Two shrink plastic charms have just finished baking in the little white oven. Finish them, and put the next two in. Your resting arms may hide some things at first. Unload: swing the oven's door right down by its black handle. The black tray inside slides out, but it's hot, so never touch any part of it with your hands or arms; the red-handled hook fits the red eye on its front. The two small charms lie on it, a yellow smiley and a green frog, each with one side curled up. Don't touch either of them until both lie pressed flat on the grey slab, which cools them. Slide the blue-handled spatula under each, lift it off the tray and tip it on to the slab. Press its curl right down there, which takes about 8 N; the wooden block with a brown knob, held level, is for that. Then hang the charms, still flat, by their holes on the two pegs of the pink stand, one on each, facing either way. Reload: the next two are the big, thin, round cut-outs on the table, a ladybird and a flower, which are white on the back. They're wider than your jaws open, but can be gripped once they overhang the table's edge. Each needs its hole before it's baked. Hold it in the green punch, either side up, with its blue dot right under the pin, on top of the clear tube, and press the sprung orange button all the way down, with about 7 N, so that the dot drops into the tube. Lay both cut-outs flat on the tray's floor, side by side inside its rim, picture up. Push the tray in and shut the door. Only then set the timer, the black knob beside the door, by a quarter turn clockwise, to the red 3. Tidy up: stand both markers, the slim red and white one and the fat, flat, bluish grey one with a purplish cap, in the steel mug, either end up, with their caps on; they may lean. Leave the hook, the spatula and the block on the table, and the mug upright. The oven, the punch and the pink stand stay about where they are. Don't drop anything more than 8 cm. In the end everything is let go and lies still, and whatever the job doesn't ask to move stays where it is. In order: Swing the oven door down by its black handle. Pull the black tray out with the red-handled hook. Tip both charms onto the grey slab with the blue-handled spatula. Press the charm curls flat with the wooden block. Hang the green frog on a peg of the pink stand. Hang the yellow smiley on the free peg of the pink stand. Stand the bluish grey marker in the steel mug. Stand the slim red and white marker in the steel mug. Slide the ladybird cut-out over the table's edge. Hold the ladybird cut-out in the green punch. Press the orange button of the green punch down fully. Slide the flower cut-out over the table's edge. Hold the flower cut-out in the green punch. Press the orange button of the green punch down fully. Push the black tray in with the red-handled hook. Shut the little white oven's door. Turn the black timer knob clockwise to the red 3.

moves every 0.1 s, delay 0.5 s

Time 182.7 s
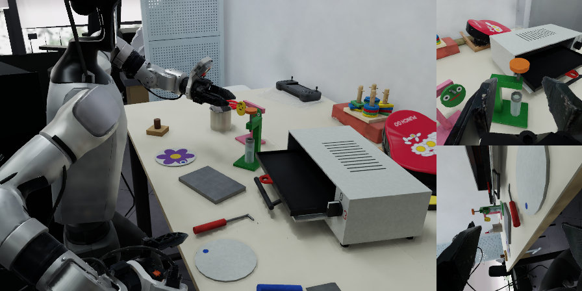C525 R486619392562521575486598484083e426578364 L508585500590518460460498408048e426552515

hold
hold
hold
R504507502499507502500
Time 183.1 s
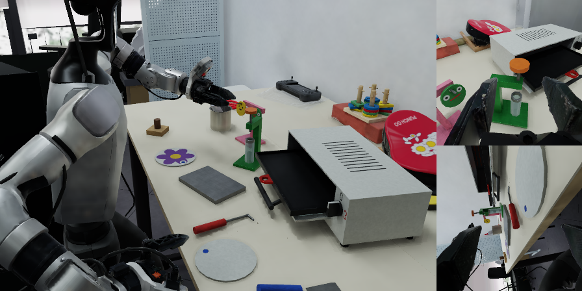C525 R487619391563521574486598484083e426578364 L508585500590518460460498408048e426552515

R508514505498514503500
R511516507497518503500
R511517508497518503500
R511517508497519503500e484519534
R511518508497519503500e486519538
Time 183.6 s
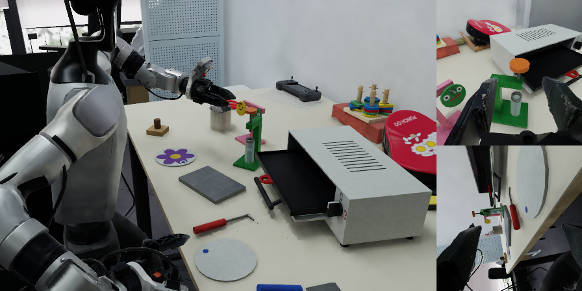C525 R487619391564521574487598484083e426578364 L508585500590518460460498408048e426552515

R513516509495514504500
R516514508494510505500
R517513510496509506500
R517513511497509507500
